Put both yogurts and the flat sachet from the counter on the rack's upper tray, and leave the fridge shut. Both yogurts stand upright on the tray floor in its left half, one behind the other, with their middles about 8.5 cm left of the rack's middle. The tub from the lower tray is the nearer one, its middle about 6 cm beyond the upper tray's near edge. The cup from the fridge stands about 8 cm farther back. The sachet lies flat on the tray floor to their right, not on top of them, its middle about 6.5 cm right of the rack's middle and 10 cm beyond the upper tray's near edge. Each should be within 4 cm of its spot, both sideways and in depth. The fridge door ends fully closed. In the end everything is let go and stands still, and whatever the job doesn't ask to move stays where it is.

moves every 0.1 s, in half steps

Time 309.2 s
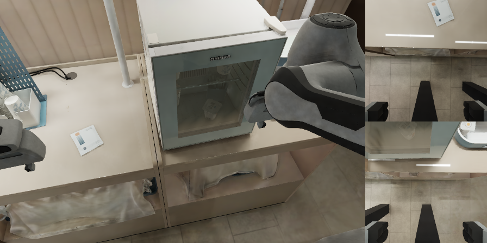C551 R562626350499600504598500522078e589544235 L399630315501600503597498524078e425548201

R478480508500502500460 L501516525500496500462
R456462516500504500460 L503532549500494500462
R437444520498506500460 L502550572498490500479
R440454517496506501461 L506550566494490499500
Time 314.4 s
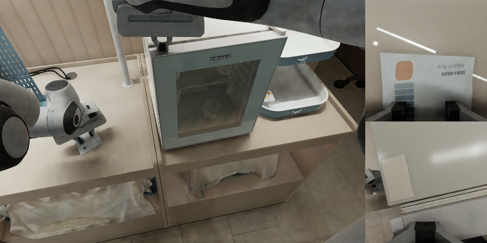C551 R487593383499600500600501500000e565542291 L400706393501600499582500557039e408581303

R498522500 L497520504
R498522500 L498518502
R498522500 L498514502
R498522500 L498514500
R498522500 L498514500
R498522500 L498514500
R498522500 L498514500
R498522500 L498514500
R498522500 L498514500
R498522500 L498514498
R498522500 L498514498
R498522500 L498514498
R503522484500496498500 L498512498
R506520469500490498500 L498510498
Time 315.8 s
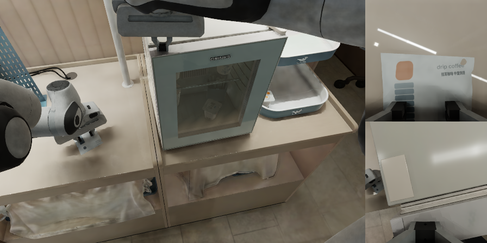C551 R487593382499600501600501501000e566542290 L400707393500600500582500557039e408581303

R515520446500482498500 L521510477500506500500
R523520425498474498500 L543510457500514500500
R523520421496474497500 L553510447500518500500
R534520409496472499500 L571510428496522497500
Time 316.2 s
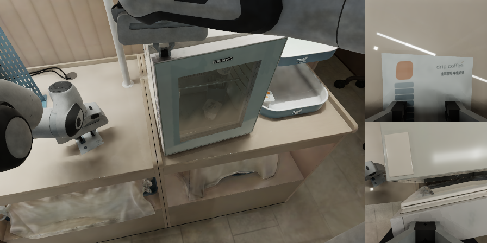C551 R489593376501600502599499511000e568540284 L402707393498600503584500554039e409580303

R539520402494468501500 L583510410494526497500
R544520398494466501500 L587512399493528497500
R553520394494466501500 L589512389491528496500
R559520395495466503500 L587512384489530496500
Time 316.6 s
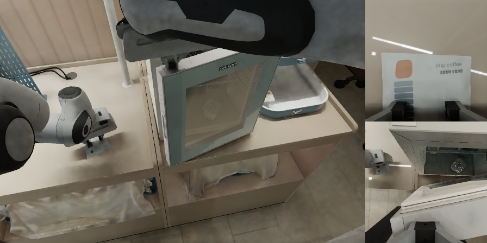C551 R494593364501600502596498527000e572538272 L411707388498600504589500545039e412577301

R560520398495466503500 L582512383489530496500
R568520401495464503500 L580512381489530496500
R571520404493464503500 L578512381489530496500
R573520408493464503500 L576512380489528496500
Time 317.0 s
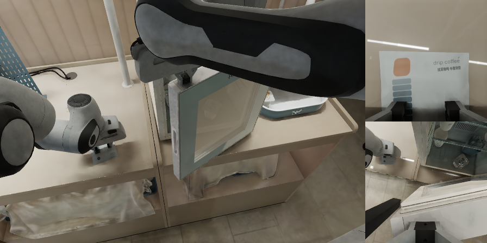C551 R502593352501600503590498544000e578538258 L421707379498600504594500534039e416573298

R578520411493464503500 L576512380489528496500
R584520414493464503500 L576512380488528498500
R587520417491466502500 L571512383488528498500
R593520420492466500500 L562512392488522498500
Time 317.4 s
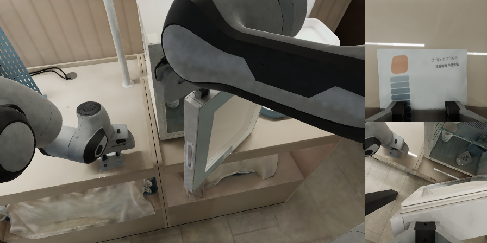C551 R511593341501600503581498559000e586540246 L431707371499600504597500524039e419570296

R598520423492464500500 L552512400490516498500
R597520429493464503500 L540512410490512498500
R602520434493464503500 L537512413490508498500
R605520439494464501500 L535512415490506498500
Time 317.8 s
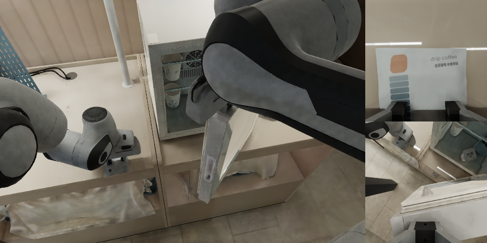C551 R523593332500600502569499572000e594545235 L436707366500600504598500520039e421568294

R604520445496464501500 L535512415490504498500
R607520451496464499500 L529512422490502498500
R610518456498464500500 L522512429490500500500
R608518460498464498500 L514510436490500500500
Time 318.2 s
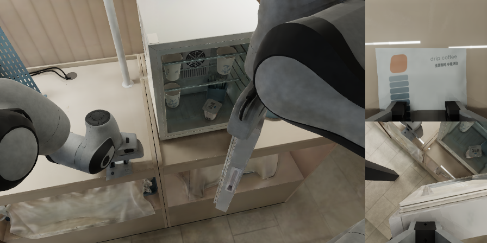C551 R537593326499600501556500583000e603552227 L439707363500600504598499518039e422567293

R609520464498462500500 L507502451490500500500
R610520468498462500500 L503492464490500500500
R607520472498462500500 L501482476490500500500
R608520476498462500500 L499458475490500500500
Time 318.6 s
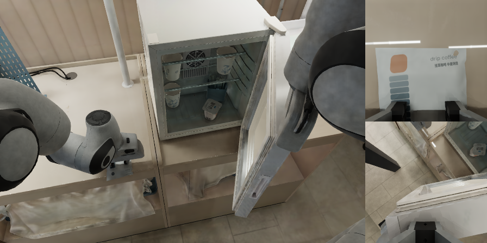C551 R551593322500600501540500592000e611559220 L439707363500600503598500518039e423566293

R606520480498462500500 L495434475490500500500
R603520483498462500500 L493412474492500498500
R572520487498474500500 L473396468494500499500
R541520490498484500500 L455388459
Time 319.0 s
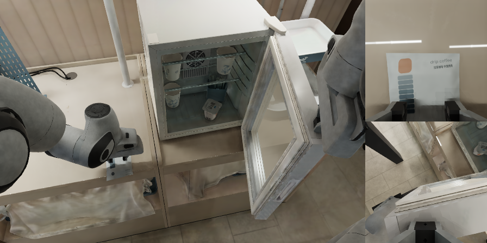C551 R565593321499600501527499596000e616566217 L438700364498600502598501519039e421563289

R518520491498490500500 L441388448494500497500
R508520491496492497500 L433392436495500495500
R506520491496492497500 L432398432495502495500
R506520491496494497500 L434400428495502495500
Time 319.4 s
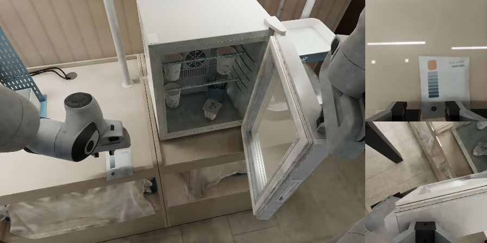C551 R565593321499600501525499597000e617567216 L428687362498600503598501520039e418555280

R506520491496494497500 L436404429493502495500
R506520491496494497500 L438404429493502495500
R506520491496494497500 L440404429495502495500
R506520491496494497500 L442406430495502495500
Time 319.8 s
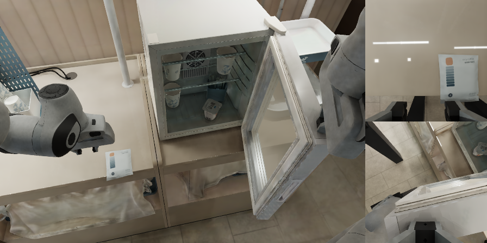C551 R565593321499600501525499597000e617567216 L418676358498600502598502520039e416549269

R506520491496494497500 L443408428495502495500
R506520491496494497500 L443410428495502495500
R506520491496494497500 L441410427497502495500
R506520491496494497500 L441412427497502493500
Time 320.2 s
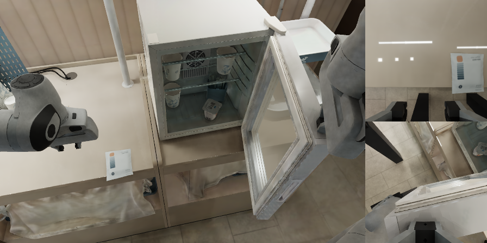C551 R565593321499600501525499597000e617567216 L408665355497600501598503521039e415545259

R506520491496494499500 L446416431497502493500
R506520491496494499500 L463434436497502493500
R506520491496494499500 L473444440497502493500
R506520491496494499500 L483454442498504491500
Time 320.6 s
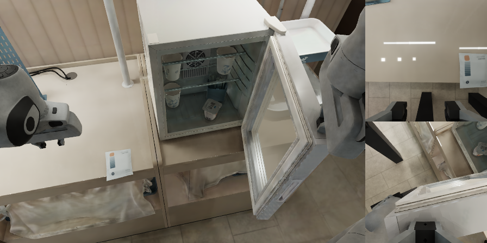C551 R565593321499600501525499597000e617567216 L400656352496600501598503522039e415543251

R506520491496494499500 L484458444496504491500
R506520491496494499500 L486460446496504491500
R506520491496494499500 L490464447498504491500
R506520491496494499500 L495466452498504491500
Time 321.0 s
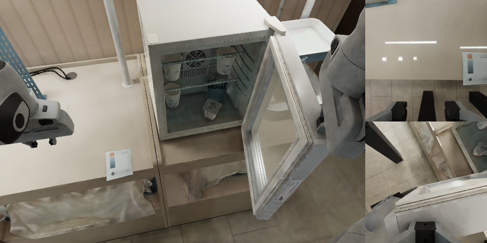C551 R565593321499600501525499597000e617567216 L396653350496600501598503522039e415542248

R506520491496494499500 L497470453498504491500
R506520491496494499500 L499472453498504491500
R506520491496494499500 L499472453498502491500
R506520491496494499500 L499472453498502491500
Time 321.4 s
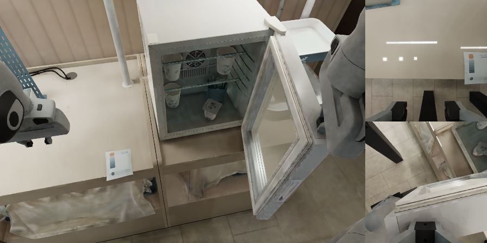C551 R565593321499600501525499597000e617567216 L394651349496600501598504522039e415542246

R506520491496494499500 L502476456498504491500
R506520491496494499500 L506478456498504491500
R506520491496494499500 L510482459498504491500
R506520491496494499500 L512484460498504491500
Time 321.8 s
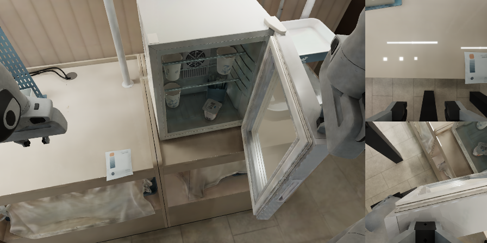C551 R565593321499600501525499597000e617567216 L393650349496600501597504522039e415542245

R506520491496494499500 L512486460498504491500
R506520491496494499500 L512486460498504491500
R506520491496494499500 L509484465500504492500
R506520491496494499500 L507484475
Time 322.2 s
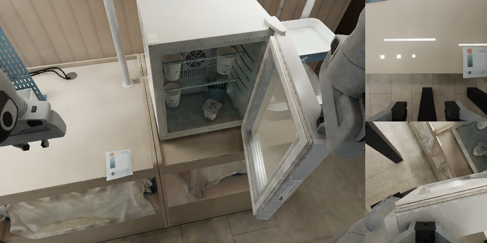C551 R565593321499600501525499597000e617567216 L394650345499600499598501521039e416541243

R506520491496494499500 L505486485
R506520491496494499500 L505490495
R506520491496494499500 L504498501
R506520491496494499500 L503502507
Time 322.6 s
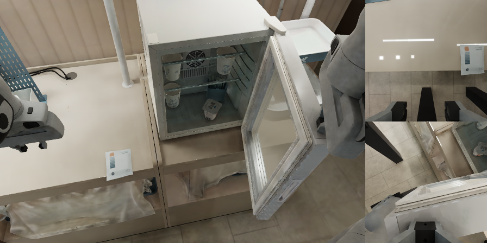C551 R565593321499600501525499597000e617567216 L394647343500600500598500520039e417541239

R506520491496494499500 L498506508
R506520491496494499500 L497506507
R506520491496494499500 L497506507
R506520491496494499500 L498506508
R506520491496494499500 L498506508
R506520491496494499500 L498506508
R506520491496494499500 L498506508
R506520491496494499500 L498504508
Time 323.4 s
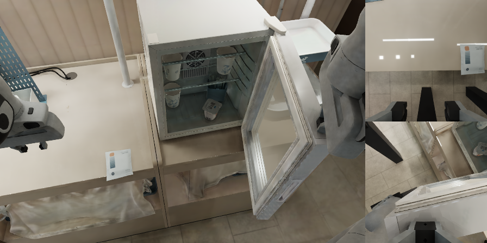C551 R565593321499600501525499597000e617567216 L394648342500600500598500520039e417541239

R506520491496494499500 L498502508
R506520491496494499500 L498500508
R506520491496494499500 L499498506
R506520491496494499500
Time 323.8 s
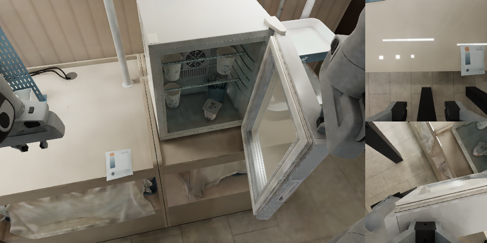C551 R565593321499600501525499597000e617567216 L394648343501600500598500520039e417541240

R506520491496494499500
R506520491496494499500
R506520491496494499500
R501490494496494499540
R496460497496494499540
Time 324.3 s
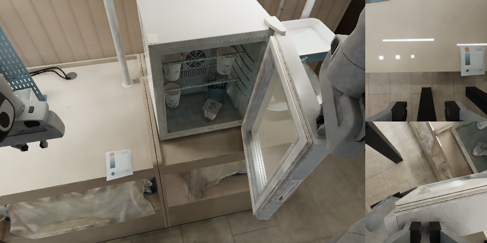C551 R565592321499600502525498597019e617566216 L394648344501600500598500520039e417541241

R494432501496494501540
R494430501496494501540
R464440509495490507530
R435460520493486513517
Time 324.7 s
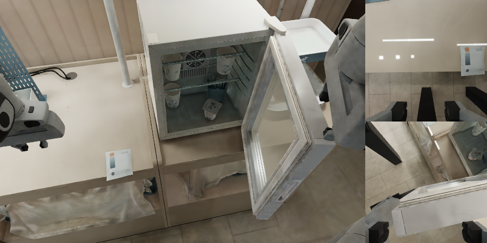C551 R564585322497600504523497597077e618565218 L394648344501600500598500520039e417541241

R411474528492484519500
R422482526493486515500
R417486527493486517500 L513514505
R413484528494486519500 L526530511
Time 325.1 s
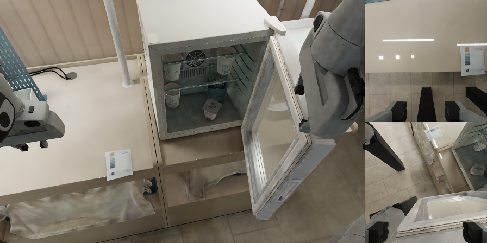C551 R553585326489599504518499598077e618560224 L394648344500600500598500520039e417541241

R405484530495484524500 L539544518
R422482526494486519500 L537544517
R419486527494486519500 L541550518
R416488533496486522500 L541550520
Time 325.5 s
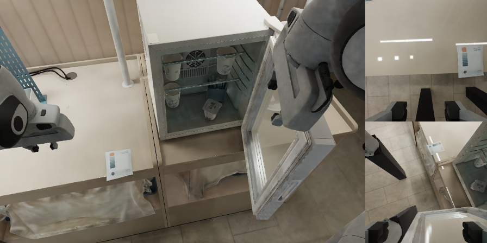C551 R541585330479598504513499599077e617556230 L399654346501600500598499518039e416542246

R407492537495486526500 L544552523500494502500
R425492530494488519500 L537542519500494502500
R426504535494490519500 L539544520
R425510541496494520500 L539544522
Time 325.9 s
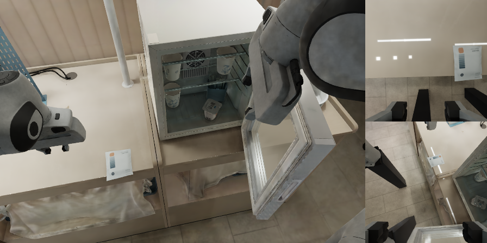C551 R530587335470595504510499600077e615552236 L405660348501600500598499519039e416543251

R420518546498494522500 L542548526
R434518536497496518500 L534540523
R442534538497500516500 L536542525
R447546541497506516500 L537544528
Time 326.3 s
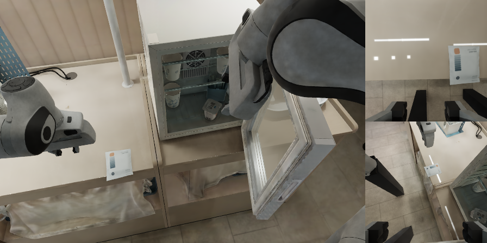C551 R520591341464593506511498599077e612547242 L410666350502600500598498520039e416544257

R447556545499508516500 L541548530
R459548535497506514500 L534540527
R465554534496512511500 L533544529
R470560537498516510500 L533546529
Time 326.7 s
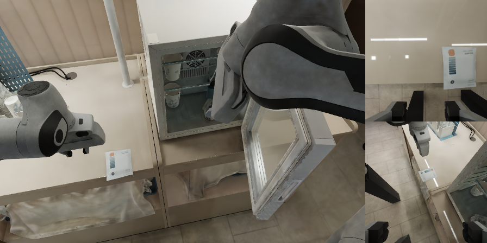C551 R515600347460591510517497599077e607544246 L415672353503600500598498520039e415546263

R472570541498522510500 L537550532499498506500
R477558534497518507500 L532542526
R479564535497520506500 L535544529
R481566537497524506500 L535546529501498506500
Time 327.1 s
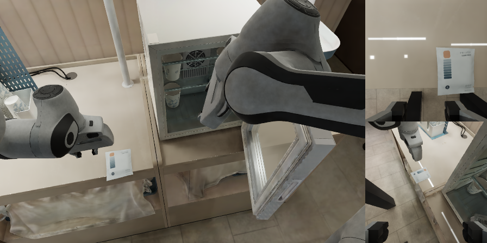C551 R512610352459590515526496596077e603542251 L420678356503600499598498521039e416549269

R481576543497528506500 L541550530501498506500
R483564533497524504500 L534542527
R485568538497524504500 L535544527
R484570542499526504500 L535546529
